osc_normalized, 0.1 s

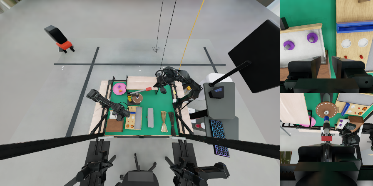R 65 -111 397, -7 74 -67, -100 -10 0, 0. L -149 219 99, -17 2 -99, -13 -99 0, 23. Camera -281 18 1024, 41 0 -91, 1 -100 0

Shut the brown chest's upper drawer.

[0.000, 0.000, 0.000, 0.000, 0.000, 0.000, 1.00, 0.125, 0.113, -0.021, -0.002, -0.033, 0.044, 0.40]
